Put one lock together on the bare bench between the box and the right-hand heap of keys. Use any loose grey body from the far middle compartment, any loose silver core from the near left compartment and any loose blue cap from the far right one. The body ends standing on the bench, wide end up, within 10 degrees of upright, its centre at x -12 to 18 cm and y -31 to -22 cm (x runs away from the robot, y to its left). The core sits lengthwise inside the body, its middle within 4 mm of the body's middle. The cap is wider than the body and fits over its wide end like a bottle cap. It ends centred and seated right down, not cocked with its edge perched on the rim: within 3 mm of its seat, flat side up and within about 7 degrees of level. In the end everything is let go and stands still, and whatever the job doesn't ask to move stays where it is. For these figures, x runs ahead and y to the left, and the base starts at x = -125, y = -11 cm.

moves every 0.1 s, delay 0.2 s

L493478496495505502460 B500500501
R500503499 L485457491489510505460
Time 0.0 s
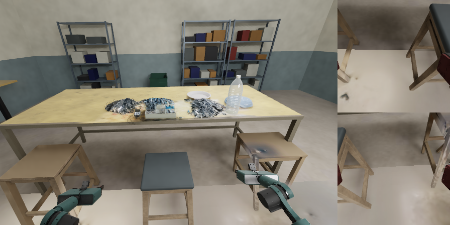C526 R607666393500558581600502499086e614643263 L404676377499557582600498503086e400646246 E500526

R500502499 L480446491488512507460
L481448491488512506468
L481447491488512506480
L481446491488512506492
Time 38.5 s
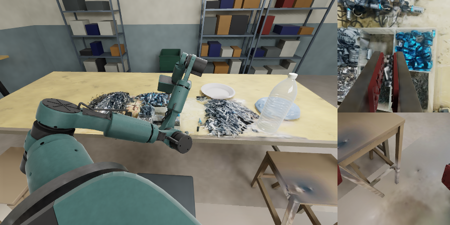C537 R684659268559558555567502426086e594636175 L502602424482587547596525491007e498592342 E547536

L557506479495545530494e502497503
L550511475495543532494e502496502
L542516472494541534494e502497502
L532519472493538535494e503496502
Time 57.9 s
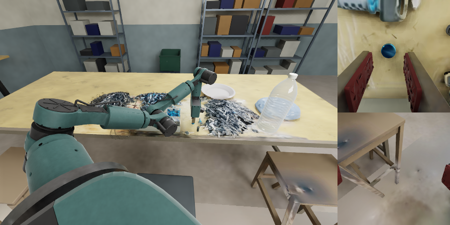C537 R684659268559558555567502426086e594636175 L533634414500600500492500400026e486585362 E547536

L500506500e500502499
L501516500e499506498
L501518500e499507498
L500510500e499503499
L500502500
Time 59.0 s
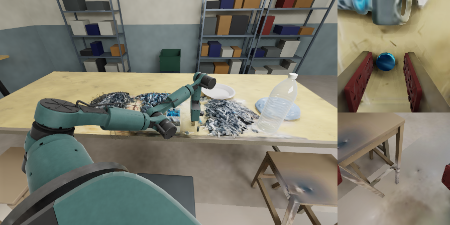C537 R684659268559558555567502426086e594636175 L534640414500600500491500400026e486587362 E547536

L500500501500500500485
L500500500500500500493
L500500500500500500494
L500500500500500500494
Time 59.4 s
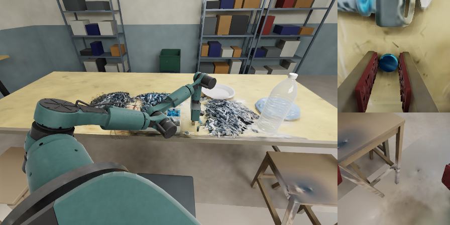C537 R684659268559558555567502426086e594636175 L534640415500600500491500400017e486586362 E547536

L500500500500500500494
L502479494500500500504
L503458489
L507454477
L509458466
L506477477
L502495494
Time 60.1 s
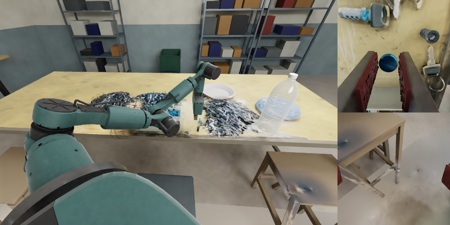C537 R684659268559558555567502426086e594636175 L536624408501600500492500400017e489584360 E547536

hold
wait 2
L501504493e501507496
L503512481e502519487
L503515478e502521485
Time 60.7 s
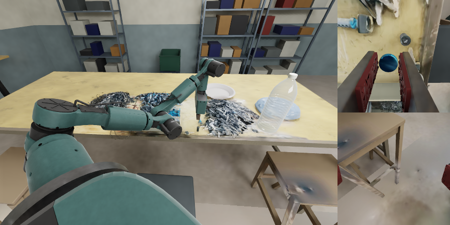C537 R684659268559558555567502426086e594636175 L537621403501600500491500400017e491585358 E547536

L502509487e501511491
L501503497
hold
hold
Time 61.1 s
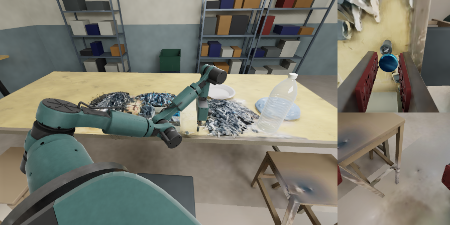C537 R684659268559558555567502426086e594636175 L538626397501600500491500400017e492590354 E547536

hold
L500505501e499503500
L500516503e496507499
L500519504e496508499
L499511502e497505500
L500503500
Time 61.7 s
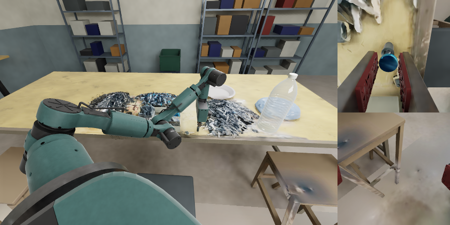C537 R684659268559558555567502426086e594636175 L539629398501600500491500400017e491592354 E547536

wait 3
L500501500e500500500
L501504500e500502499
L501505500e500502499
L501503500e499501500
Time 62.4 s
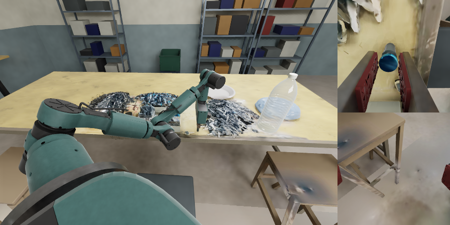C537 R684659268559558555567502426086e594636175 L538631398501600500491500400017e490593354 E547536

hold
hold
hold
hold
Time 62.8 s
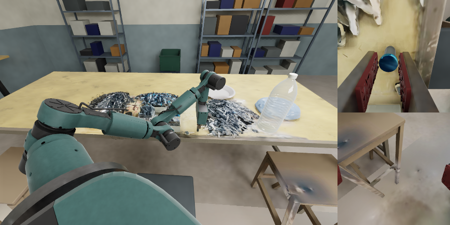C537 R684659268559558555567502426086e594636175 L539632398501600500491500400017e490593354 E547536

L499501500e499501500
Le499502500
L499501499e499502499
Le500501499
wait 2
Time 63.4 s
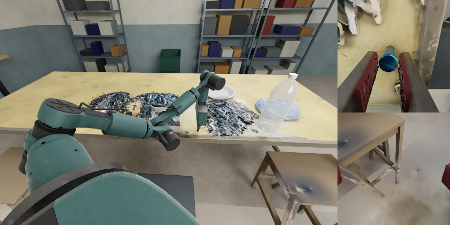C537 R684659268559558555567502426086e594636175 L538633398501600500491500400017e490593354 E547536

hold
hold
L500500500500500500514
L500500500500500500509
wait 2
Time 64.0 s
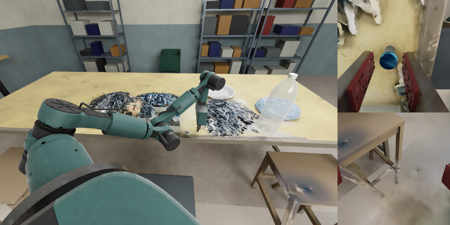C537 R684659268559558555567502426086e594636175 L538633398501600500491500400025e490594354 E547536

hold
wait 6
L500490501
L500480500
L500469496
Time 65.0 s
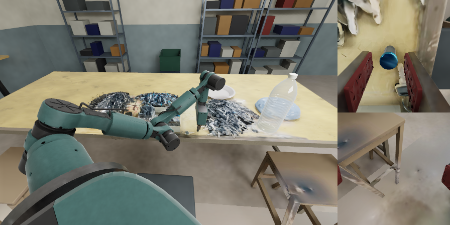C537 R684659268559558555567502426086e594636175 L538632398500600500491500400026e490593354 E547536

L500464492
L500461487
L499461482
L500477489
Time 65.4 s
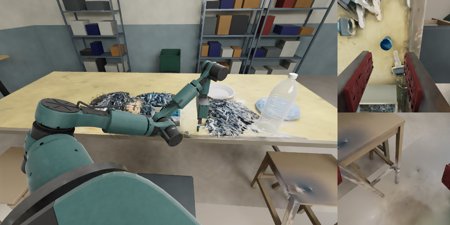C537 R684659268559558555567502426086e594636175 L538620396500600500491500400026e493588354 E547536

L500494497
hold
hold
hold
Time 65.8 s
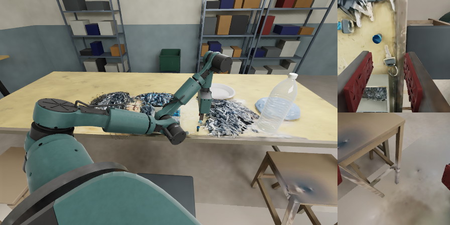C537 R684659268559558555567502426086e594636175 L538611392500600500491500400026e495585353 E547536

hold
hold
hold
hold
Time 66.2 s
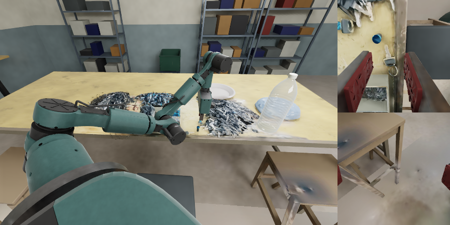C537 R684659268559558555567502426086e594636175 L538611392500600500491500400026e495585353 E547536

hold
hold
hold
hold
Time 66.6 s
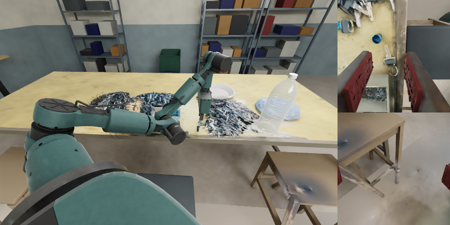C537 R684659268559558555567502426086e594636175 L538611392500600500491500400026e495585353 E547536

hold
hold
hold
hold
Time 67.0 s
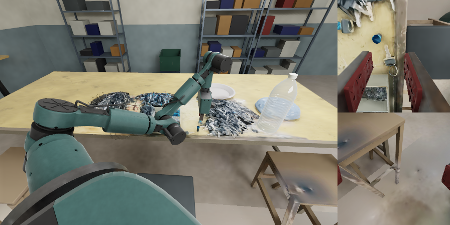C537 R684659268559558555567502426086e594636175 L538611392500600500491500400026e495585353 E547536

done
